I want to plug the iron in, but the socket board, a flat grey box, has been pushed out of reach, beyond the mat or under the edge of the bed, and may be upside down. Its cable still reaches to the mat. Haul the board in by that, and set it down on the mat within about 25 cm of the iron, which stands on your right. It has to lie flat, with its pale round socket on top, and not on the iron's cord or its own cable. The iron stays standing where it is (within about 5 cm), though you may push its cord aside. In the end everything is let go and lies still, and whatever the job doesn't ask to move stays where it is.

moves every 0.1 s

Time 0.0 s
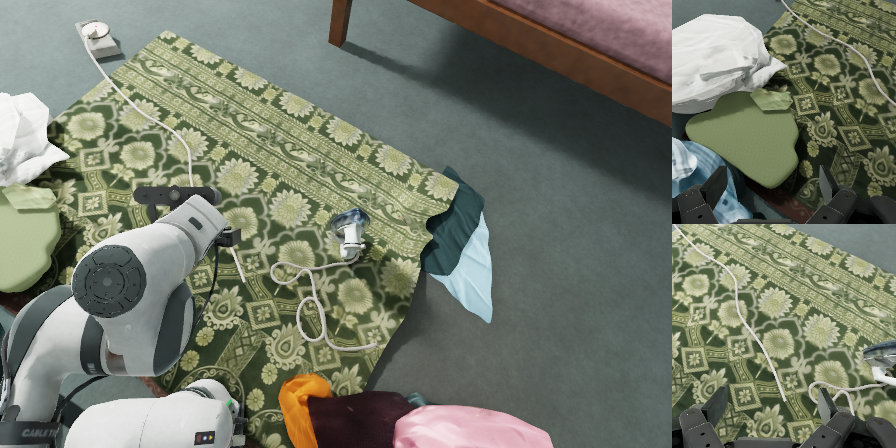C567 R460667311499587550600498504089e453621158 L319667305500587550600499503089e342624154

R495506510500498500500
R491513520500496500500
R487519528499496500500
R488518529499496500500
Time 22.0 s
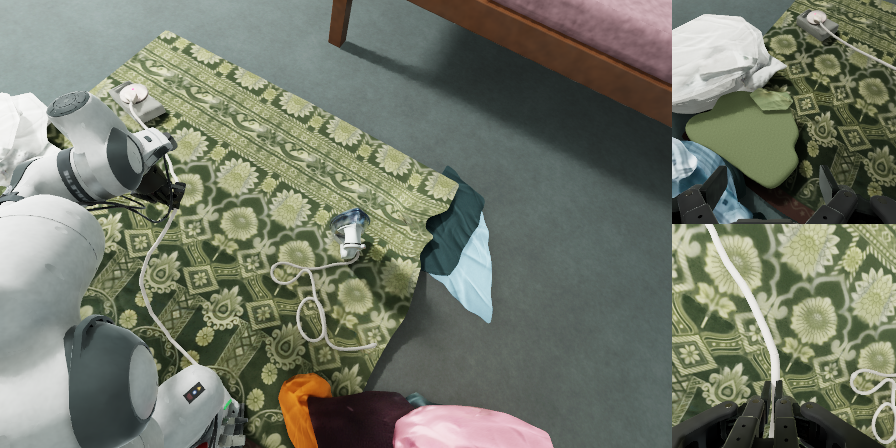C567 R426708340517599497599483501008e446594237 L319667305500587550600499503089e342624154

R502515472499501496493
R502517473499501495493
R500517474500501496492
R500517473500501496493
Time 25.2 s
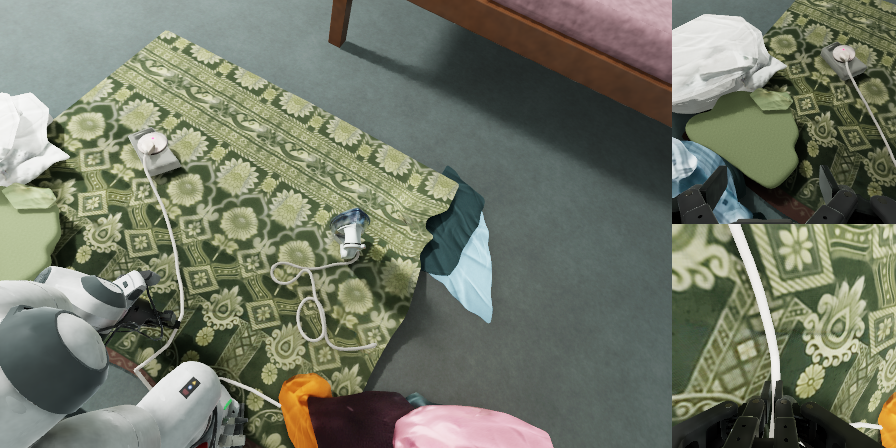C567 R424756272547587487588452503008e434595237 L319667305500587550600499503089e342624154

hold
hold
hold
hold
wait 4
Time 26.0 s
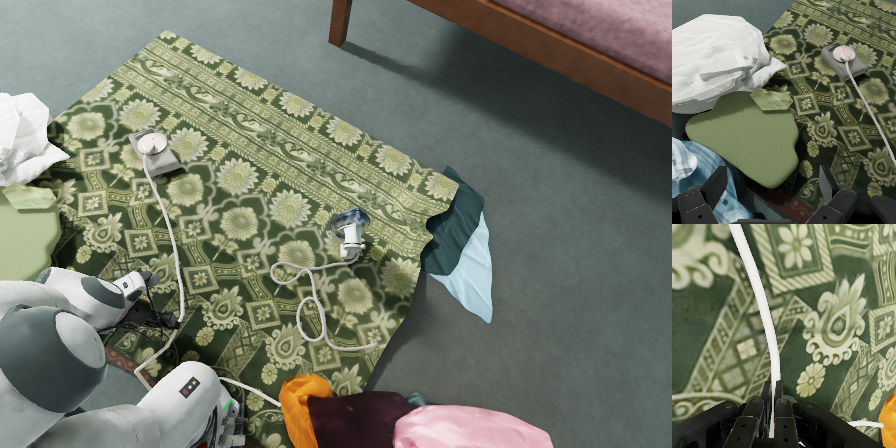C567 R425756271548587486588452502008e434595237 L319667305500587550600499503089e342624154

R500500501500500500529
R500500501500500500529
R500500501500500500527
R499500502501500500517
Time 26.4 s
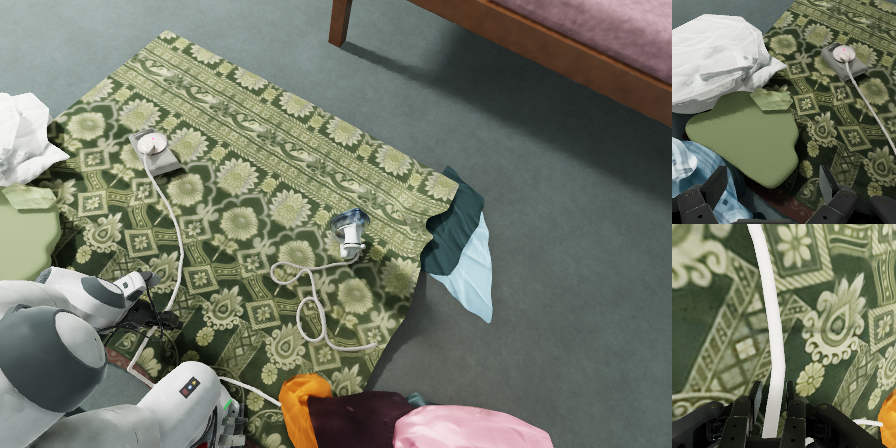C567 R425756271548587486588452502033e434595237 L319667305500587550600499503089e342624154

R499500501501500500508
hold
hold
hold
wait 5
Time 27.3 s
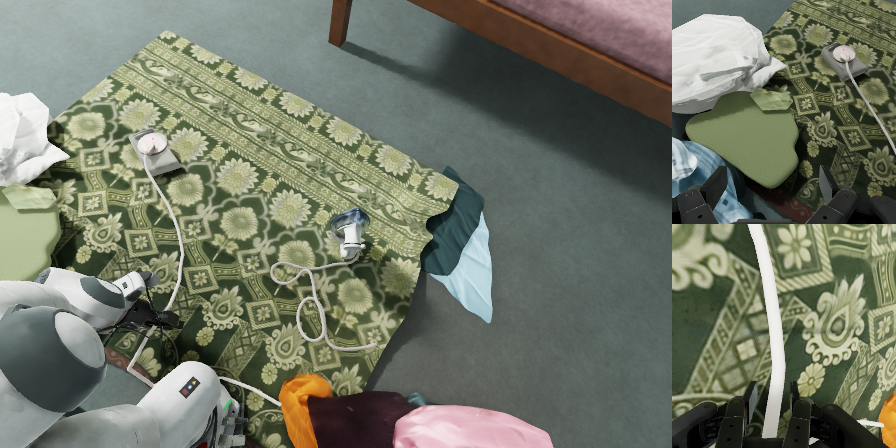C567 R425756272548587487588452502037e434595237 L319667305500587550600499503089e342624154

hold
R492486504
R484472507
R481469517500499501507
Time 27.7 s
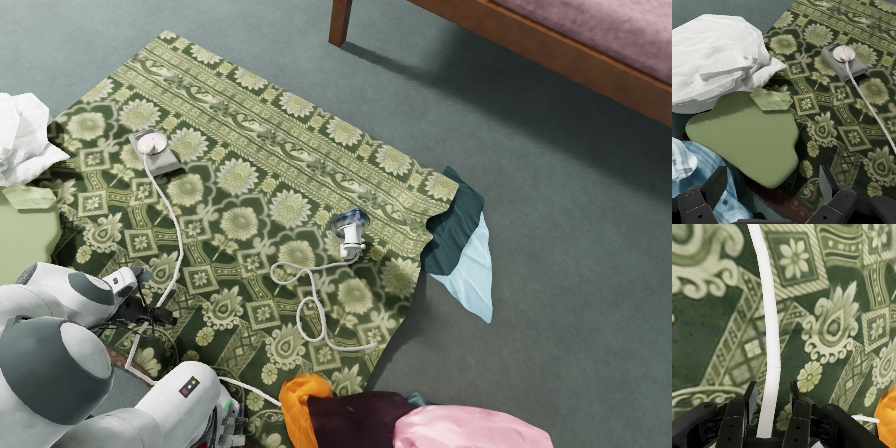C567 R420749274548587488588452502038e437594234 L319667305500587550600499503089e342624154

R485479524500499503507
R494495518500499502505
R495497520500499502500
R492496525501498503500
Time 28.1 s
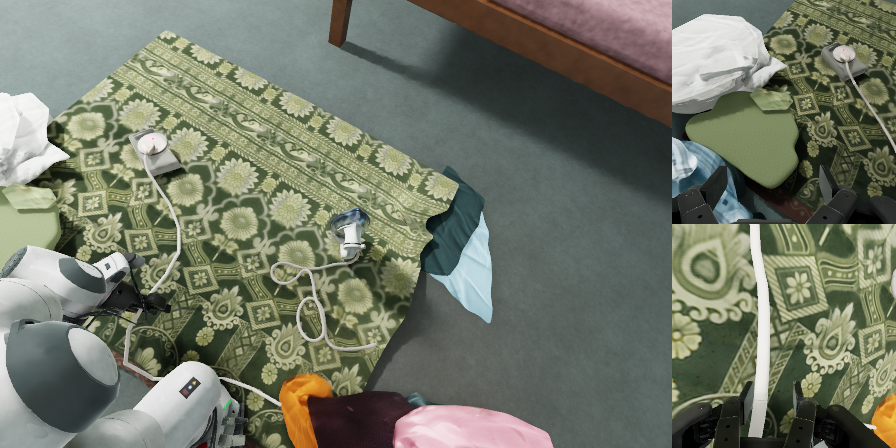C567 R416746283544589490590456503044e438594234 L319667305500587550600499503089e342624154

R491494535502498504500
R493495534502498504500
R492497532502498504500
R491496533501498504500
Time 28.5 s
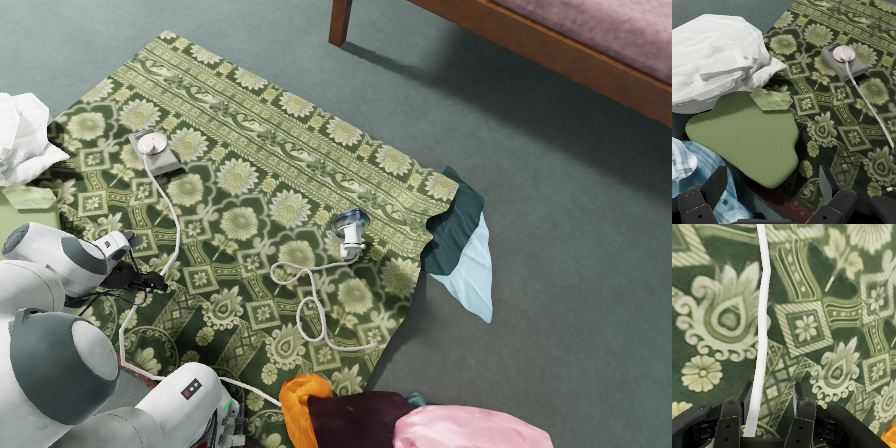C567 R412743297539592494592461504044e437595237 L319667305500587550600499503089e342624154

R492496534501498504505
R491497534501498504505
R491497533502498504505
R491496533502498504500
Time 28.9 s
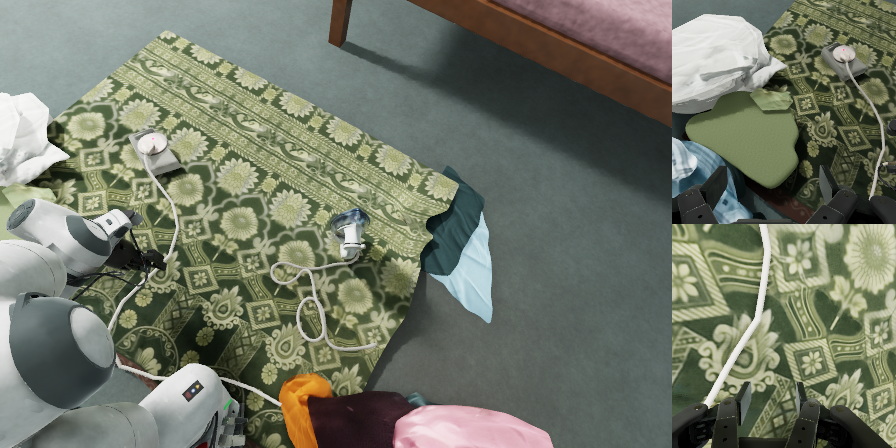C567 R409742311534594498594467506049e434596241 L319667305500587550600499503089e342624154

R491496532501498504500
R492496532501499504500
R491497534501498504500
R491496533502498504500
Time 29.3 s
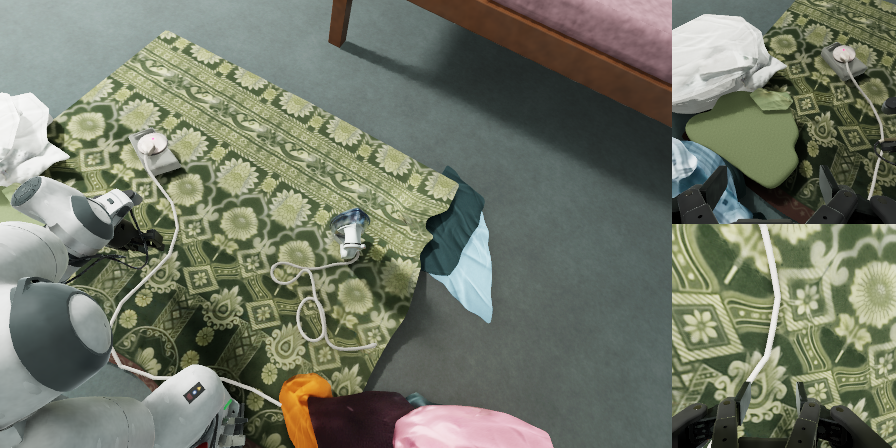C567 R405740324528596501596472508049e431598245 L319667305500587550600499503089e342624154

R491496533502498504505
R491496533501498504505
R491497533501498504500
R490496534501498504500
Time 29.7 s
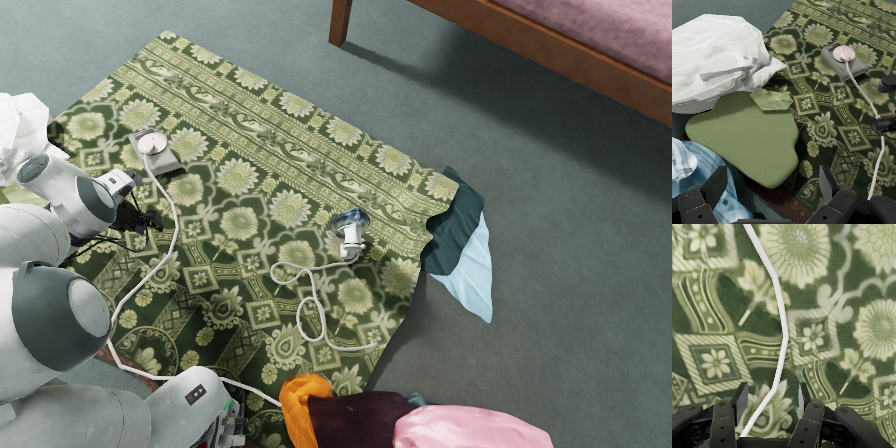C567 R402739336523597504597476510055e429601250 L319667305500587550600499503089e342624154

R490496532502498504500
R491496533501498504500
R491496533501498504500
R490496534501498504500
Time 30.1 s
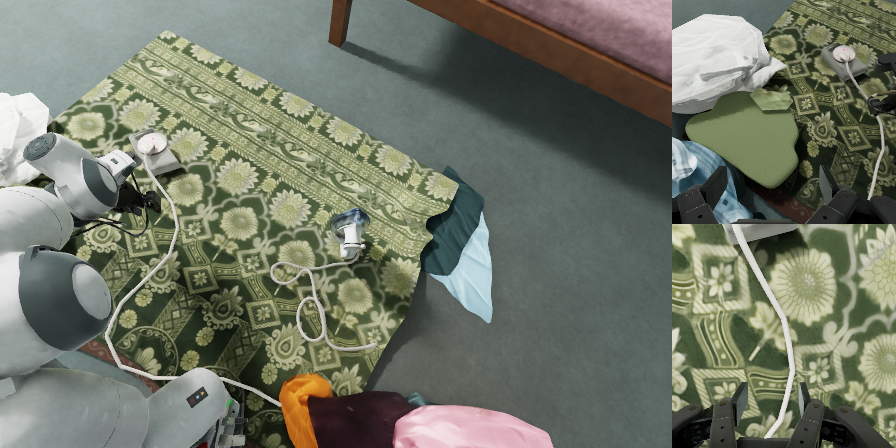C567 R398737352517598508598482512055e426605256 L319667305500587550600499503089e342624154

R490496533502498504505
R490496532502498504505
R491496533501498504505
R490496533501498505500
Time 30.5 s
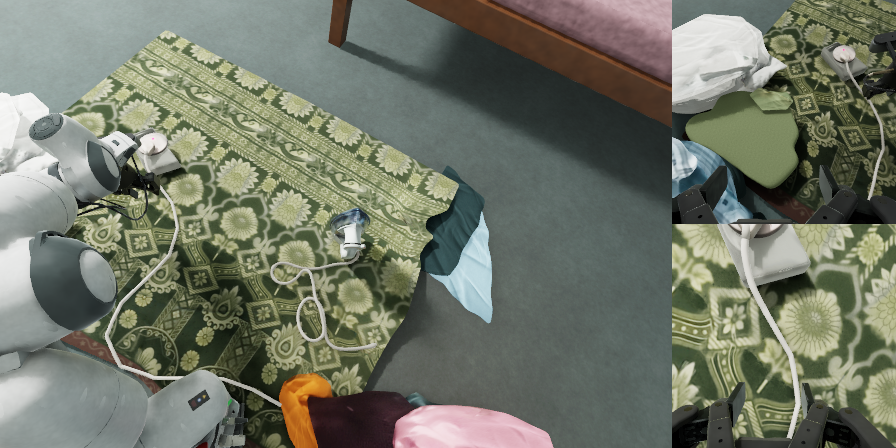C567 R394735365511599511598487515060e424609262 L319667305500587550600499503089e342624154

R491496534501498505500
R491496533502498504500
R490496533502498504500
R489497532501498504500
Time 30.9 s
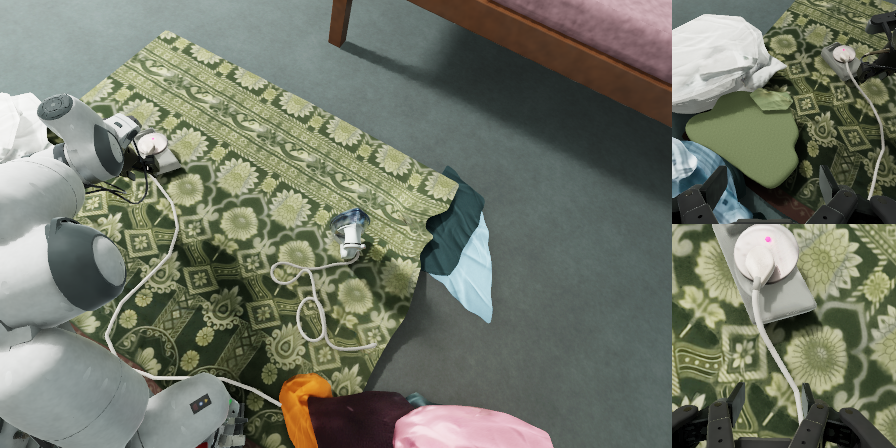C567 R390734379505599515598493517060e423614269 L319667305500587550600499503089e342624154

R490497533501498505500
R491497534502497505500
R490498533502497505506
R490499534502498505506
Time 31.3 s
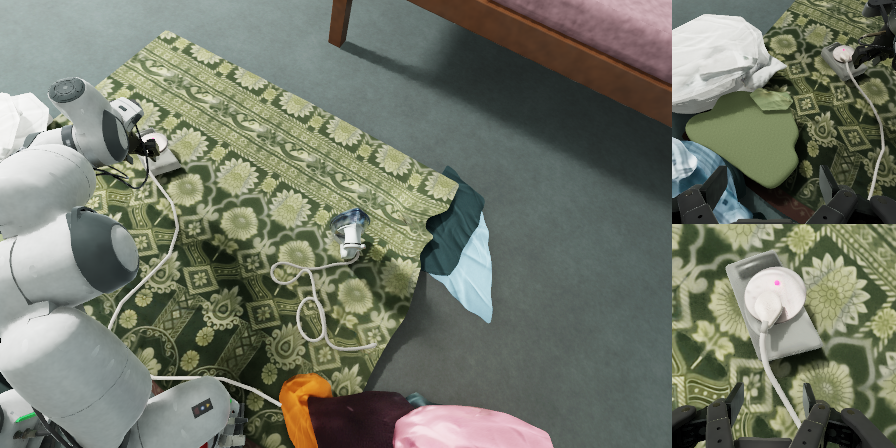C567 R386733393498598518598498520064e423621277 L319667305500587550600499503089e342624154

R489500534500499503500
R490501533
R493500520
R494502517
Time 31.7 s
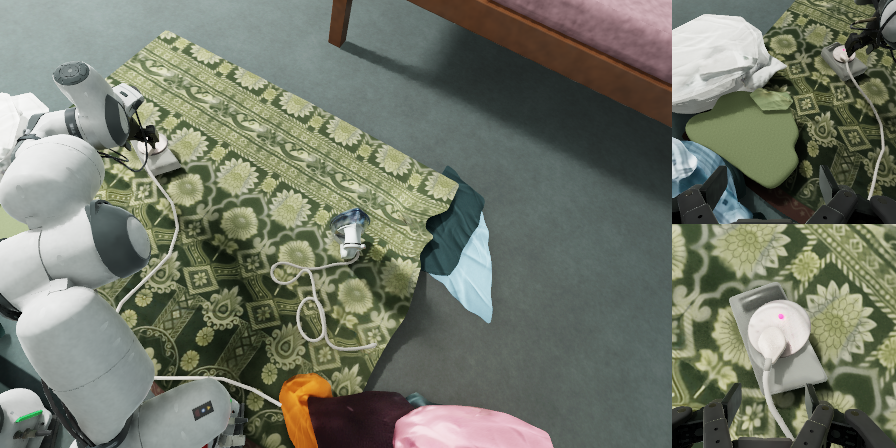C567 R383734403496598518598500521067e421631284 L319667305500587550600499503089e342624154

R495503517
R493505520
R496504513
R497501510
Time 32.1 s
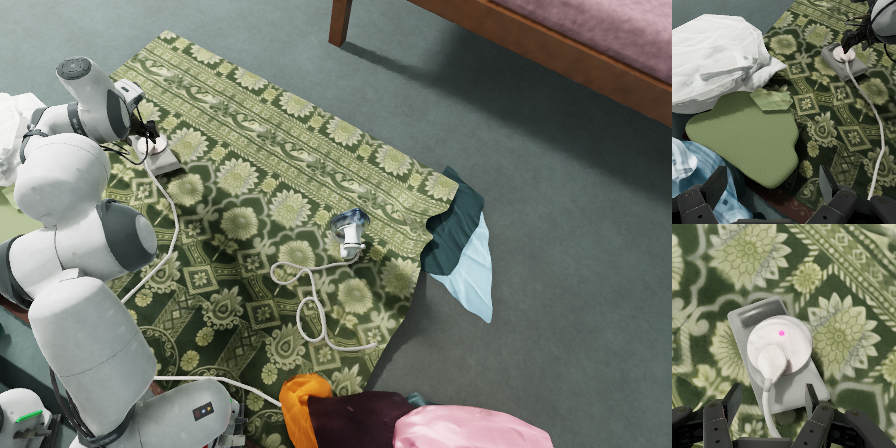C567 R381736409497598518598500521067e421639288 L319667305500587550600499503089e342624154

R497500509
R496503510
R497504508
R497501507
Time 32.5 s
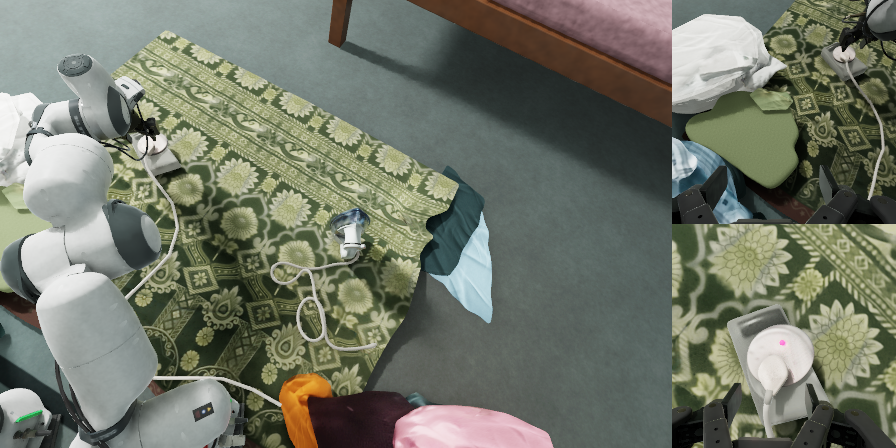C567 R380737413497598518598500521067e420644290 L319667305500587550600499503089e342624154

R497499507
R497501507
R498502506
R499500503
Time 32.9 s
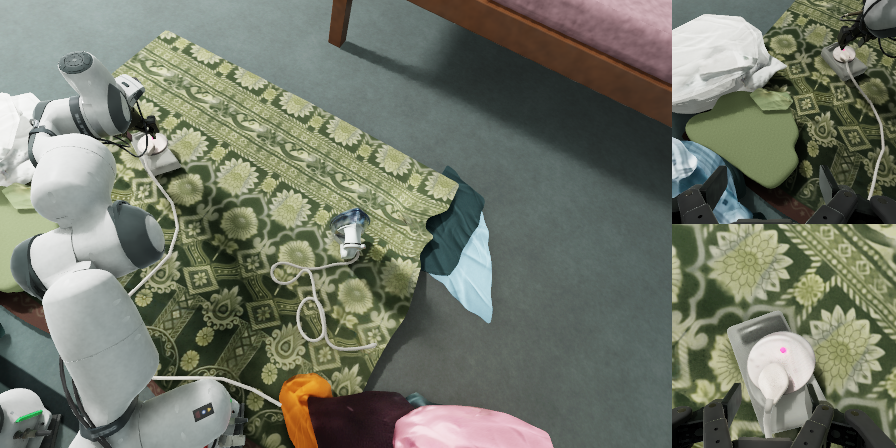C567 R379738415497598518598500521067e420647292 L319667305500587550600499503089e342624154

R499498501
R499498500
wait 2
R499509501
R498517501500499501500
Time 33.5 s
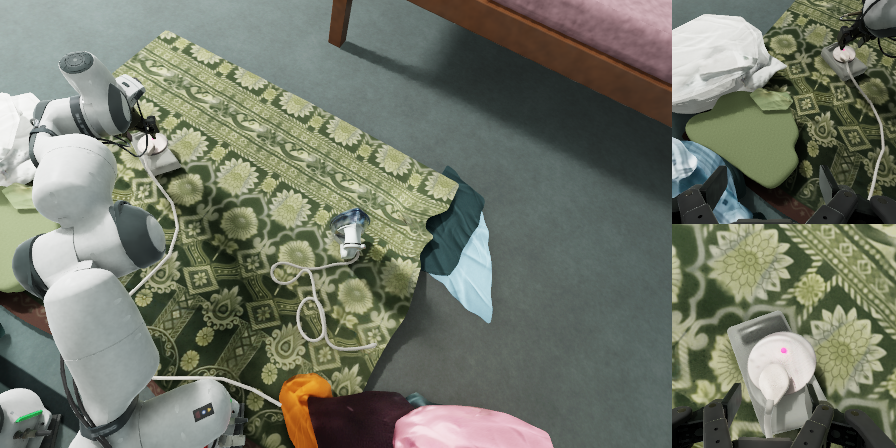C567 R379740415496598517598500521067e420649292 L319667305500587550600499503089e342624154

R498519502
R499512502
R499507501
R499505501
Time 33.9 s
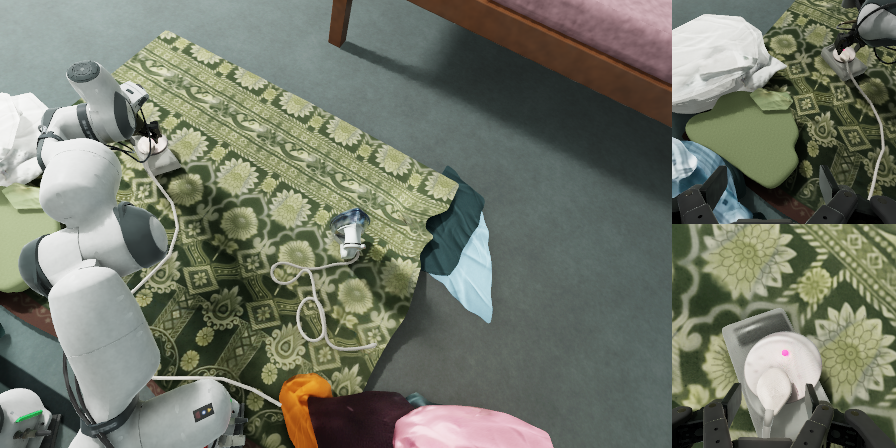C567 R379745415496598518598501521067e420651293 L319667305500587550600499503089e342624154

R499507501501499501494
R500506501501499501494
R500506500
R500506500
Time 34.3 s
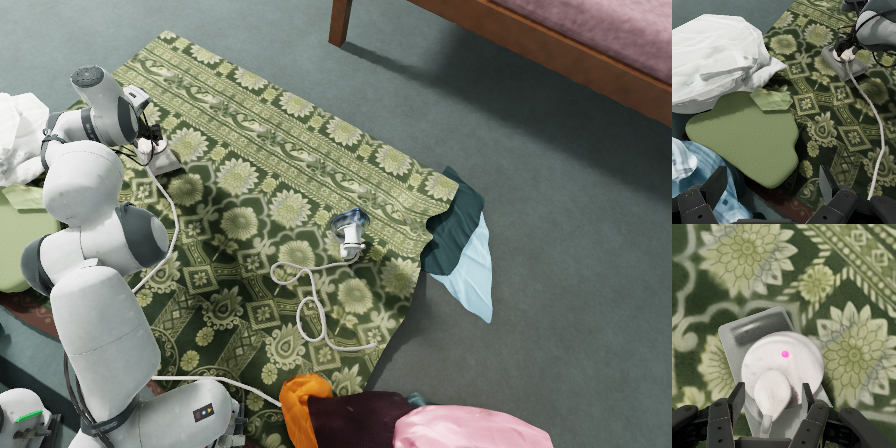C567 R379748415495598518598501522060e420652293 L319667305500587550600499503089e342624154

R499506501
R499508501
R499504501500500500460
R500501501500500500460
